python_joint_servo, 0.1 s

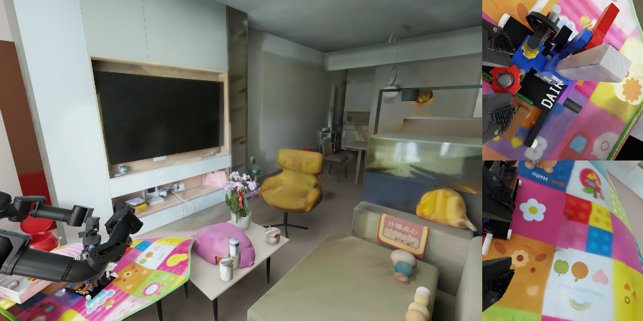R joints -55 -42 41 -91 -127 67 -56, 515 -129 239, 35 38 -86, 27 -92 -29, 46. L joints -81 25 -103 -72 15 -8 -73, 419 32 118, -34 -24 -91, -62 78 3, 31. Camera -243 -1218 1021, 89 39 -24, 41 -91 0
right.servo_j([-0.962, -0.733, 0.712, -1.587, -2.216, 1.171, -0.979])
right.gripper.move(0.046)
left.servo_j([-1.413, 0.432, -1.790, -1.261, 0.268, -0.140, -1.282])
left.gripper.move(0.031)

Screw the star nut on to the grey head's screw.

left.servo_j([-1.412, 0.437, -1.791, -1.270, 0.266, -0.136, -1.280])
left.gripper.move(0.044)
